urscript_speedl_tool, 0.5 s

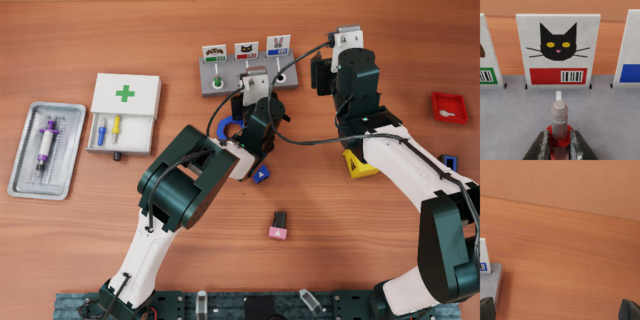R 191 727 467, 1 44 90, 99 -13 5, 71. L 16 850 478, -11 25 96, 99 -1 11, 14. Camera 897, -1 95 32, 100 1 0

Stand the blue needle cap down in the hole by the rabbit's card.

speedl(in_tool([0.000, 0.000, 0.000, 0.00, 0.00, 0.00]), a=5) # right
rq_move(63) # right
speedl(in_tool([0.000, 0.001, -0.005, 0.00, 0.00, 0.00]), a=5) # left
rq_move(177) # left
